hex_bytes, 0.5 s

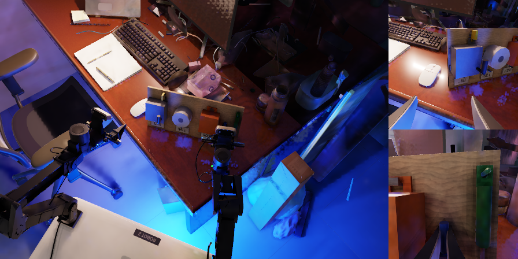R 122 1139 690, 14 -1 99, 99 5 -14, 10. L -293 1063 658, 56 31 77, 82 -12 -56, 65. Camera 1244, 0 86 51, 100 0 0

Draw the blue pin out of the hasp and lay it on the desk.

997806881800800800FFF80080080080080080041C
